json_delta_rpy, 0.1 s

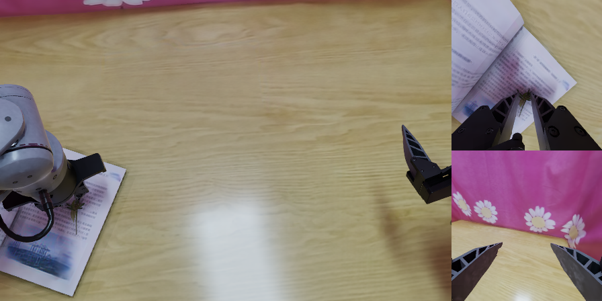R 356 -306 196, 93 25 -26, 26 -97 0, 82. L 348 195 24, 0 0 -100, 32 -95 0, 19. Camera 94 -13 844, 36 -4 -93, -10 -100 0

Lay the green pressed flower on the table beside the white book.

{"left": {"position": {"x": -1.0, "y": -2.8, "z": 7.9}, "rotation": {"roll": 0.1, "pitch": -0.1, "yaw": -0.1}, "grip": 0.21}}
